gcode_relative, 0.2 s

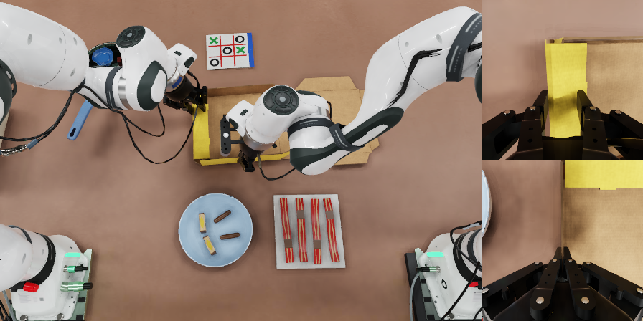R 286 27 31, 2 24 -97, 100 5 3, 4. L 442 160 48, 2 -29 -96, 4 -96 29, 35. Camera -108 16 1032, 36 1 -93, 0 -100 -1

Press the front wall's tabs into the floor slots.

T1 G91 G1 X1.7 Y0.0 Z-0.2 A0.0 B-0.2 C-0.1 S0.0
T2 G91 G1 X0.0 Y-6.1 Z-1.3 A1.5 B0.1 C-0.2 S31.8
